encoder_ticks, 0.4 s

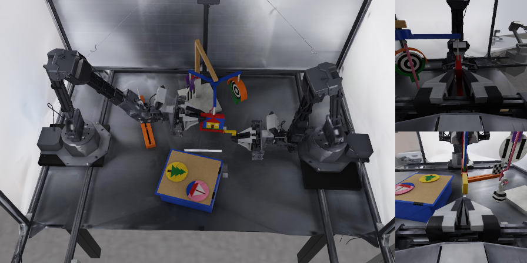R joints 10 17 72 12 -86 -2, -13 -112 117, 4 100 -7, 100 -4 1, 0. L joints 2 2 51 7 -57 -3, -2 3 233, -5 -100 5, -100 5 0, 11. Camera -742 4 1206, 57 1 -82, 3 -100 0
2158,2246,2872,2189,1067,2031,0,2066,2072,2625,2126,1403,2010,11

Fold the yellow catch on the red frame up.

2162,2083,2908,2199,1192,2002,0,2066,2073,2628,2129,1405,2007,0
